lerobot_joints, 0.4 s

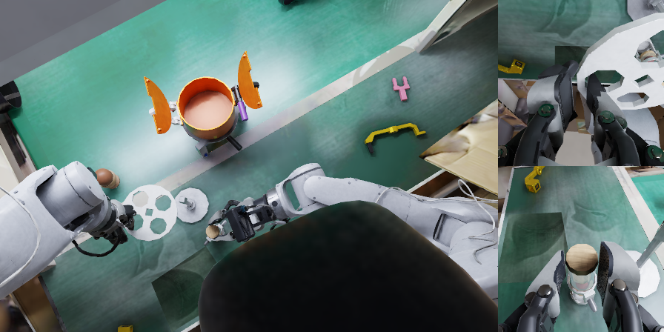R joints -71 -54 36 -104 -67 -37 5, 246 82 135, 0 97 -26, 100 0 0, 31. L joints -50 -54 68 -111 -73 35 -39, 320 252 201, -17 -3 -98, 23 -97 -1, 7. Camera 192 19 1037, 18 -7 -98, -37 -93 0
{"right_j1.pos": -70.5, "right_j2.pos": -54.0, "right_j3.pos": 35.7, "right_j4.pos": -103.6, "right_j5.pos": -67.4, "right_j6.pos": -37.4, "right_j7.pos": 5.2, "right_grip.pos": 25, "left_j1.pos": -50.1, "left_j2.pos": -54.1, "left_j3.pos": 67.9, "left_j4.pos": -110.7, "left_j5.pos": -73.1, "left_j6.pos": 34.6, "left_j7.pos": -38.5, "left_grip.pos": 6}

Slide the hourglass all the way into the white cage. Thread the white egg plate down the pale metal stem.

{"right_j1.pos": -69.1, "right_j2.pos": -54.2, "right_j3.pos": 33.1, "right_j4.pos": -101.0, "right_j5.pos": -68.7, "right_j6.pos": -36.4, "right_j7.pos": 2.3, "right_grip.pos": 17, "left_j1.pos": -50.1, "left_j2.pos": -54.1, "left_j3.pos": 67.9, "left_j4.pos": -110.7, "left_j5.pos": -73.1, "left_j6.pos": 34.6, "left_j7.pos": -38.5, "left_grip.pos": 0}
